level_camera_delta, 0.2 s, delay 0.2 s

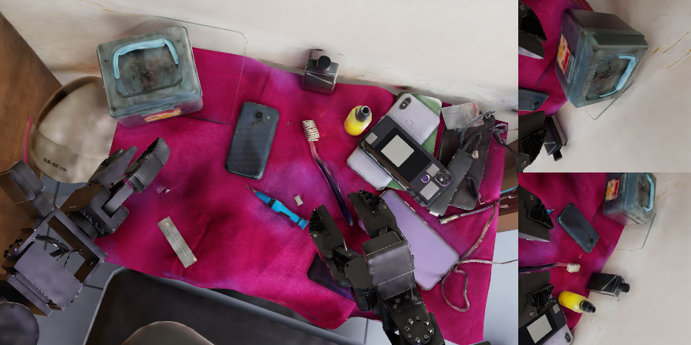R 113 912 93, -30 61 74, 92 -1 39, 36. L -167 943 187, 44 46 77, 71 -71 3, 62. Camera 1060, 0 99 15, 100 0 0

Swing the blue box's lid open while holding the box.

R482502515500491499498 L504505507500491488501
